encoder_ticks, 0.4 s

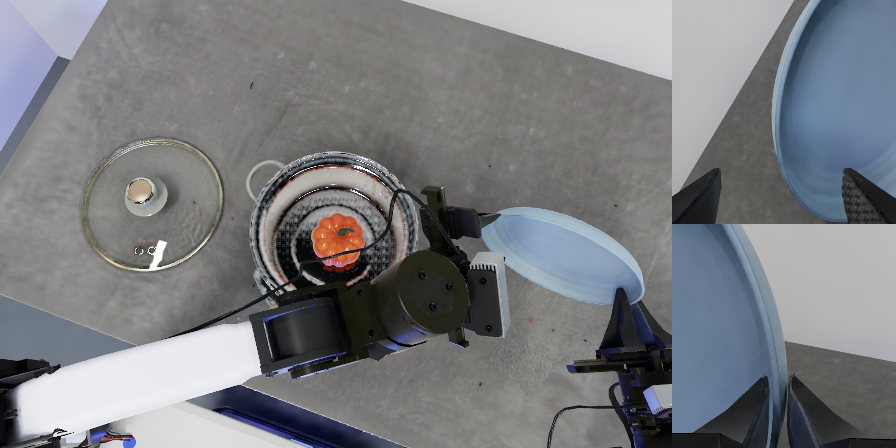R joints -22 83 29 57 -45 2, 392 -325 202, 92 39 -1, 39 -92 -1, 6. L joints -56 109 105 -20 -17 34, 375 -133 294, 73 -55 -41, -68 -45 -58, 48. Camera 196 -18 793, 27 9 -96, 33 -95 1
1795,2990,2375,2701,1537,2075,6,1411,3290,3244,1824,1849,2429,48

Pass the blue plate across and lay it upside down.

1795,2990,2375,2701,1537,2075,0,1431,3348,3292,1848,1876,2448,33
